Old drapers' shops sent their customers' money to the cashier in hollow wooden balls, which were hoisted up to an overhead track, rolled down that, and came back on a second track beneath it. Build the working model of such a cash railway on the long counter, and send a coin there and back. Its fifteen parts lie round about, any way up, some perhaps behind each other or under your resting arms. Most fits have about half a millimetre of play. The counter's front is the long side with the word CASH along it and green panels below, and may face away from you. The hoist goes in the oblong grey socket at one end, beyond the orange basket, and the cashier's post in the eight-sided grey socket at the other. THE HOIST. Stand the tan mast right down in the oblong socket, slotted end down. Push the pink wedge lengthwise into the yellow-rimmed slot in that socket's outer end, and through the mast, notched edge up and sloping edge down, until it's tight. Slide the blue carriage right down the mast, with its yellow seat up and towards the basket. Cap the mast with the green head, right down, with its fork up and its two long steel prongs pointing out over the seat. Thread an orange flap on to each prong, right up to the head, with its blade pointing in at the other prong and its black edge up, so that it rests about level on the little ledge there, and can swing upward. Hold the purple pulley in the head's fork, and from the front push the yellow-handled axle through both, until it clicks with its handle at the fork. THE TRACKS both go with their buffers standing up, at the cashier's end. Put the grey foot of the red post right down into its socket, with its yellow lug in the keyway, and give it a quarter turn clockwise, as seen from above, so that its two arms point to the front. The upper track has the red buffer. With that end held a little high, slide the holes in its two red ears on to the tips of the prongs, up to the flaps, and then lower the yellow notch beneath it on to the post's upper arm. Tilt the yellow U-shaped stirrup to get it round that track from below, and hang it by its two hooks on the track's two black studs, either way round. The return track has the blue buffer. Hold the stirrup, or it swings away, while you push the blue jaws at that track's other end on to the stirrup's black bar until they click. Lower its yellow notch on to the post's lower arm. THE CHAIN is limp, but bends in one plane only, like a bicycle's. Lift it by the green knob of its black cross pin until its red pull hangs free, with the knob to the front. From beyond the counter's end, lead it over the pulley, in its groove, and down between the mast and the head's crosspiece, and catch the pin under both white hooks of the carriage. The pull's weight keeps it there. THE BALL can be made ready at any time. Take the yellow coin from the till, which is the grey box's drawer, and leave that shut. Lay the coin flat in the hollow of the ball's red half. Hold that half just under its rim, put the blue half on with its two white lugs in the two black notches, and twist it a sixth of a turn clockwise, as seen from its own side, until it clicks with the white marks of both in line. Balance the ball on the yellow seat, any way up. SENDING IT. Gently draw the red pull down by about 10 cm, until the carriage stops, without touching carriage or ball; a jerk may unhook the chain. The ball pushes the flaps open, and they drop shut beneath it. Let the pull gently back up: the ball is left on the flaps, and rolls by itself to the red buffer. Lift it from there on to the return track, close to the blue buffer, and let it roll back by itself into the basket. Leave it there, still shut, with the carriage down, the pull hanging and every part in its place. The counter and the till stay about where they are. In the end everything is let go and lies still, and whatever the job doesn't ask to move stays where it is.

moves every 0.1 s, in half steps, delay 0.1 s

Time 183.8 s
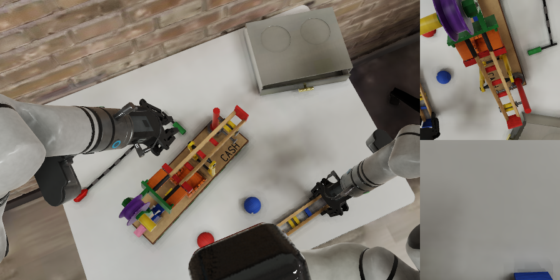C574 R567745277476596482557499418036e622625285 L484662300541586530452492587015e426628249

R500466500 L528524489487514499512
R501454510 L561546470481532504508
R497450519502498497490 L587564453476544511500
R480446551510494492490 L595580444484556521500
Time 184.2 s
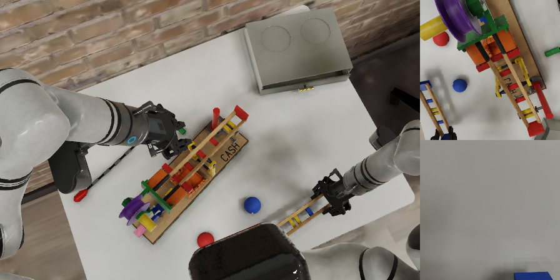C574 R566738278476595482557499418036e622620286 L492670297541590515466499594026e432629253

R462444575515490488490e465478540 L586594443493562526500
R440446599519484486490e440494561 L563608457500564533500
R430452603519482481490 L545614467507564538500
R415458607522480481490 L524612484514564542500
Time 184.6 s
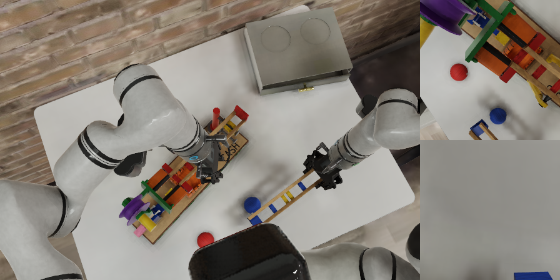C574 R558727294487599490562501422036e613616295 L506691287523597497510501599026e449631261

R411464607520480480490 L511608498518564542500
R412468601517480480490 L498596518521560542500
R414470595516482482490 L491586530524556541500
R438478565511488486490e408512522 L490556531518540531500
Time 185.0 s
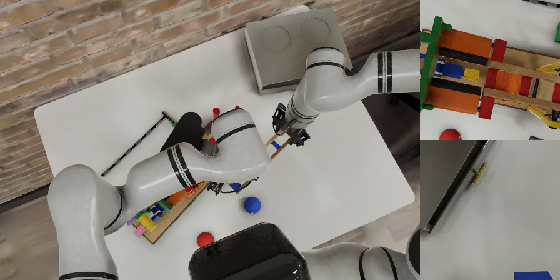C574 R542720317502600504572501430036e590617308 L506712288492599507553498585026e464634263

R457486539505492492490e439512511 L495532523512528522500e537490502
R483496515500496496490 L495514516507514511500e517484503
R493498503 L503502502
hold
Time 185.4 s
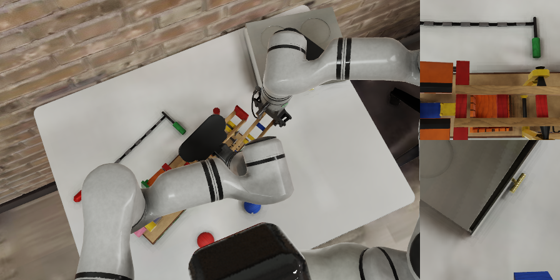C574 R535718324507599508575500434036e578618311 L505718292481597518567500574026e471634263

hold
hold
L497512501
L495524504
L494534506
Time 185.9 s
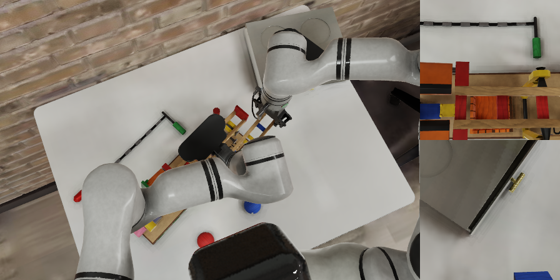C574 R535718324507599508575500434036e578618311 L504720293481597517567500574026e471634263

L492538509
L493536507503500499500e496502500
L496532507e497496501
L500516504501498498474
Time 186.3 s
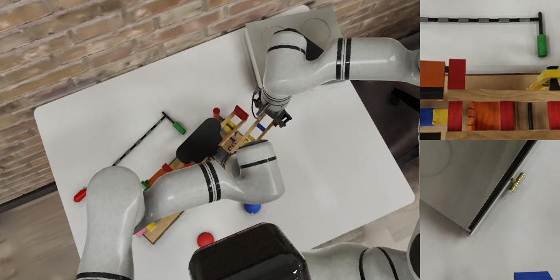C574 R535718324507599508575500434036e578618311 L503727294480596518567500574026e471636263

L499504502500498500474
L501500498498500499485
L502500497498500499490
L501502498500500500490
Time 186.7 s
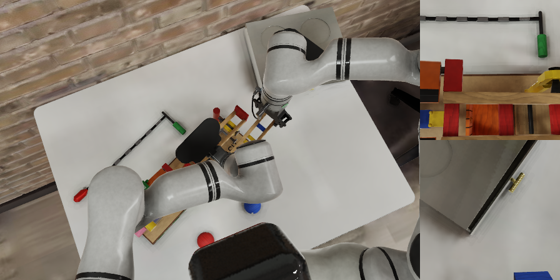C574 R535718324507599508575500434036e578618311 L503728294481596518567500574011e471636263

L501502498500500500490
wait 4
R488500511
R476502523
R467502526
R467504522497498501490
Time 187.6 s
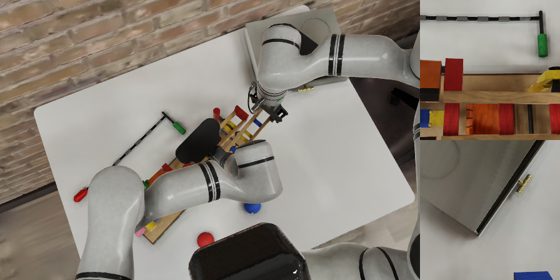C574 R532718327508599508575500434036e575619311 L503728294481596518567500574011e471636263

R478502512
R480502509
R480502513
R479500515
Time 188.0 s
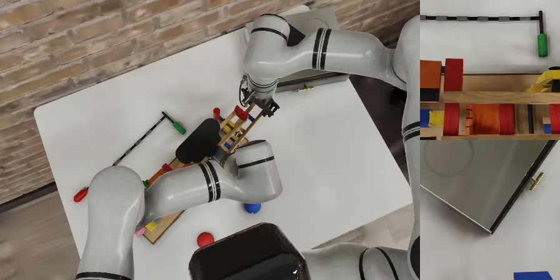C574 R528718331508599507575499434036e571620311 L503728294481596518567500574011e471636263

R486500508
R492506502498498503490
R494512501494498506490
R494516501494500506490
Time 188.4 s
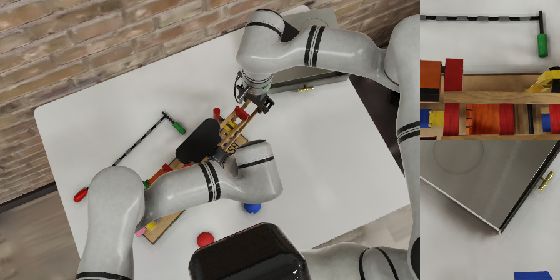C574 R526719332507600506576499435036e568621311 L503728294481596518567500574011e471636263

R494516501494502506490
R494516498493500507490
R497508501
R498504499
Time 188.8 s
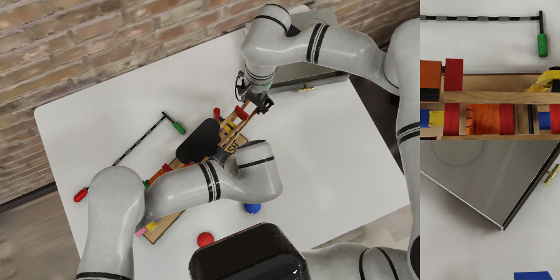C574 R526722333503600502576499435036e569624311 L503728294481596518567500574011e471636263

R496500500
hold
hold
hold
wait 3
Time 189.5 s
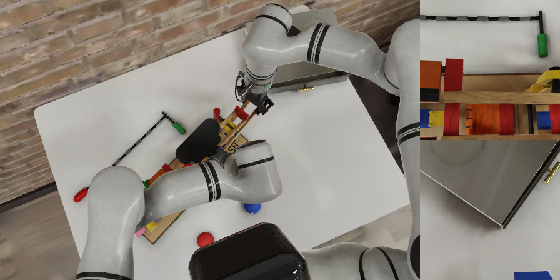C574 R525722332502600502576499435036e570624311 L503728294481596518567500574011e471636263

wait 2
R500502500
R497504501499498502490
R497506498
R494504494
R494504491
R495504492
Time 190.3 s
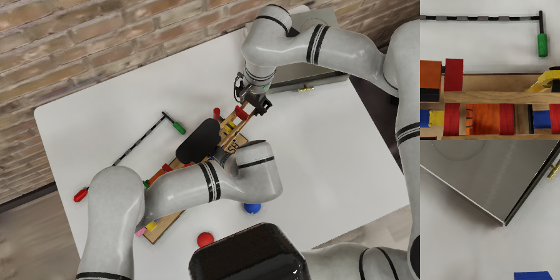C574 R524723332501600501576500435036e569625311 L503728294481596518567500574011e471636263

R494504494
R494506494
R494504491
R494504491
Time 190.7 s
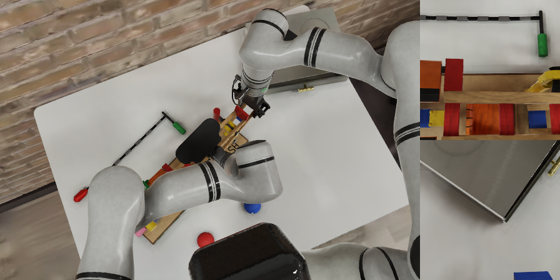C574 R523724331502600501576500435036e569625311 L503728294481596518567500574011e471636263

R494502491
R494502491
R496502495
R498502496
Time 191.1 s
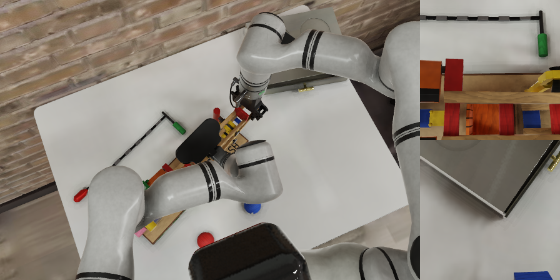C574 R522724330501600501576500435036e568625311 L503728294481596518567500574011e471636263

R498502496
R498502496
R498502496
R499500494
R499500494
R499500497
hold
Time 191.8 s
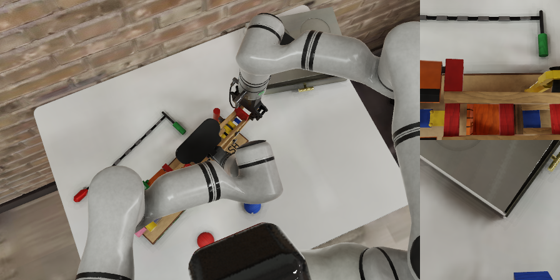C574 R522724330502600502576500435036e568625311 L503728294481596518567500574011e471636263

L502500501500500500514
L502500501500500500510
L502498501500500500508
L496496502
L496498502
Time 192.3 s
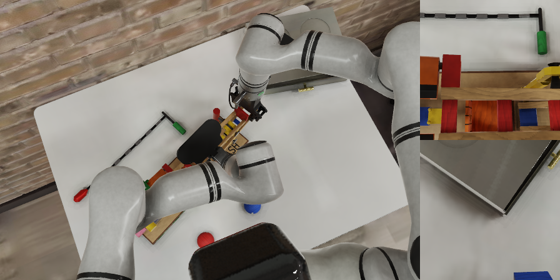C574 R522724329501600501576500435036e568626311 L503729294481597518567499574020e471636263

L494498501
L494498501
L496496502
L496496502
L494498501
L493498503
L495496504
L496496502
L496498502
L496498502
L494496501
L496496502
L496498502
L493498503
L496496502
L496496502
L496498502
L496498502
L496498502
L496498502
L496496502
L496496502
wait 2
R502506501496500502490
R505510503494502506490
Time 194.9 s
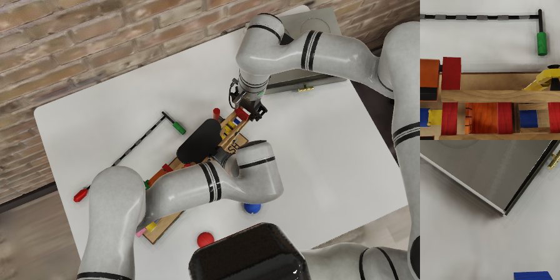C574 R522724330501600501577500436036e568626311 L503729294481597518567500574020e471636263

R504510500494504506490
R503510499494504506490
R502510501494502506490
R500510500494502506490
